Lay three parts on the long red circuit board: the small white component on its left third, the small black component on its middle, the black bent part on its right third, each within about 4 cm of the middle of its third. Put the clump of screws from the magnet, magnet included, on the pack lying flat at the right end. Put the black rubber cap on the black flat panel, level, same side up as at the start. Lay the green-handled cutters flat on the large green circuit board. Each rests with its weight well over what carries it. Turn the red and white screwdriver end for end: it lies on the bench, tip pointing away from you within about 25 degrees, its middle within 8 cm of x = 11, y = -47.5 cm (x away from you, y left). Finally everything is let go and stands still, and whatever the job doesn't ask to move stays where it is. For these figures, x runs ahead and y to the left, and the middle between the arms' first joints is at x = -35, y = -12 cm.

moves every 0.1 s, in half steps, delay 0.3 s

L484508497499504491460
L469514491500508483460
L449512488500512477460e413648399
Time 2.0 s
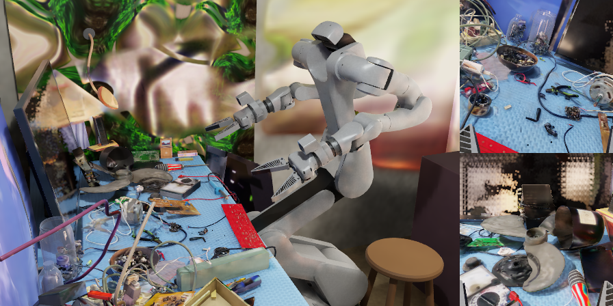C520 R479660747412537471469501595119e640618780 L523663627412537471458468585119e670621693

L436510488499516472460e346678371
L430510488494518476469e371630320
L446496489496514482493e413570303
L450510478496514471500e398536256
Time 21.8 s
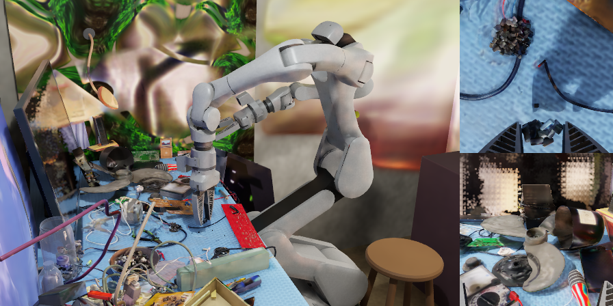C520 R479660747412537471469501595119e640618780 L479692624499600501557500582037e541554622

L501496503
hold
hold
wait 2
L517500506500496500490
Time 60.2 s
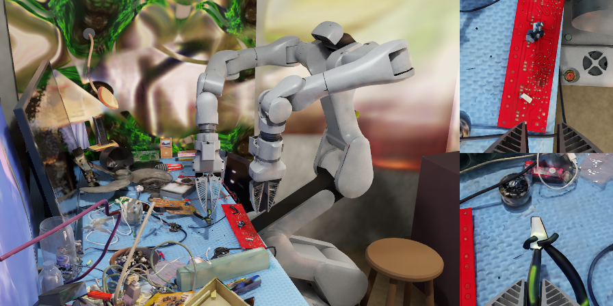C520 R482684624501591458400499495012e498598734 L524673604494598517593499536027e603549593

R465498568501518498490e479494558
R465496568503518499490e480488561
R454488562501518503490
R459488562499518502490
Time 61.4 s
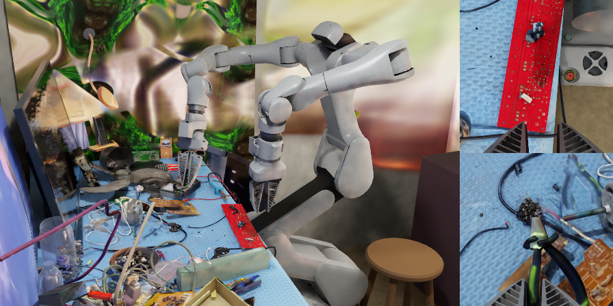C520 R461678662486591461406499533012e489598769 L524673604494598517593499536027e603549593

R465492564500518500490e506482555
R462488565499520502490
R466492566499520502490
R467498569502520501490
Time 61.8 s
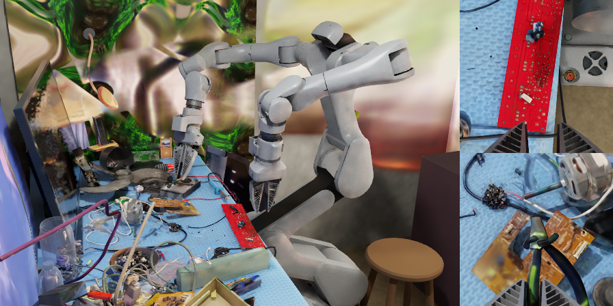C520 R454677675481591463411500545012e490596780 L524673604494598517593499536027e603549593

R469500570502520501490
R470498568500520500490
R471500568500520500490
R471500570502520501490
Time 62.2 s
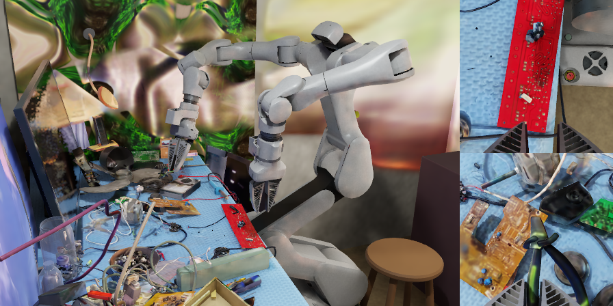C520 R447675688475591467418498557012e492595789 L524673604494598517593499536027e603549593

R473502569502522501490
R473502569501522503490
R475502570501520503490
R477506570502520501490
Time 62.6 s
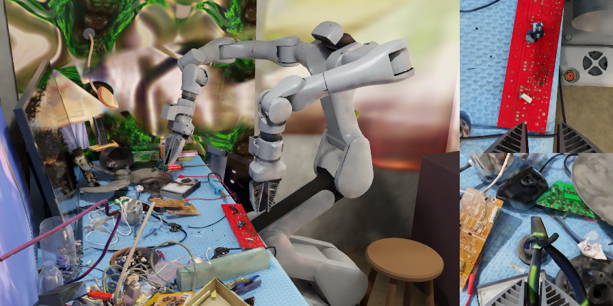C520 R441674701470591471426497568012e496594798 L524673604494598517593499536027e603549593

R479508571503522499490
R479510571500522500490
R479510571502520501490
R480510574502520501490
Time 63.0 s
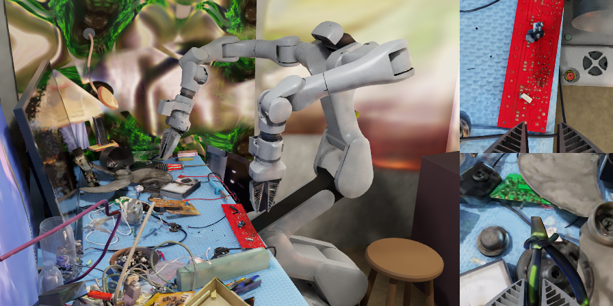C520 R436673715464590476437495578012e500594806 L524673604494598517593499536027e603549593

R482510570502522501490
R483512572502522501490
R483512571502520501490
R483512572502522501490
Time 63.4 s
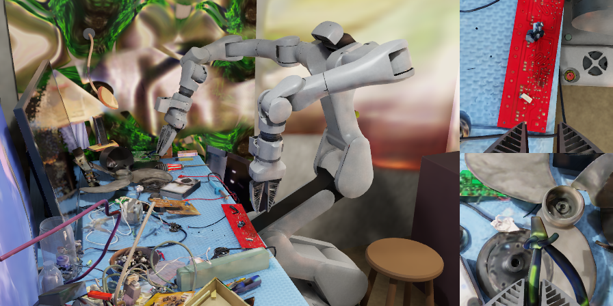C520 R431674729460590482449494586012e505594812 L524673604494598517593499536027e603549593

R483512572502522501490
R483512571502520501490
R483512571502520501490
R482512574502522501490
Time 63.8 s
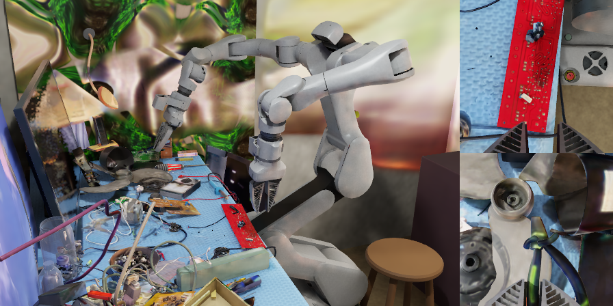C520 R426674743456589490462492592012e509594817 L524673604494598517593499536027e603549593

R481512576503522499490
R482512574503522499490
R481512572502522501490
R483514572502522501490
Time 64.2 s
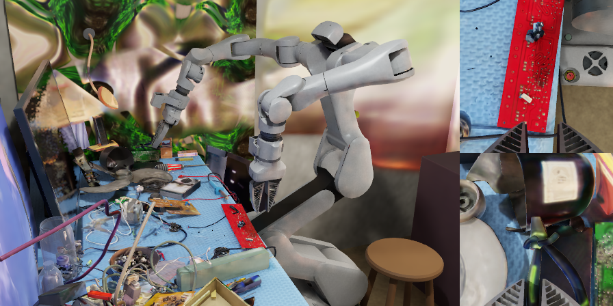C520 R421675756454589497475491596012e513594820 L524673604494598517593499536027e603549593

R481520572502520501490
R480528569500520500490
R476540562500516500490
R475550553502512501490
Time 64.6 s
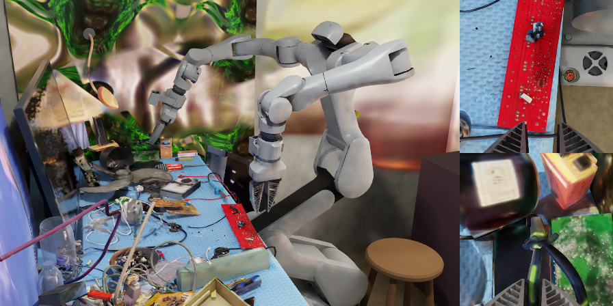C520 R417676770453588505490489599012e515594822 L524673604494598517593499536027e603549593

R480556538503508499490
R486554522
R488546515
R495530509
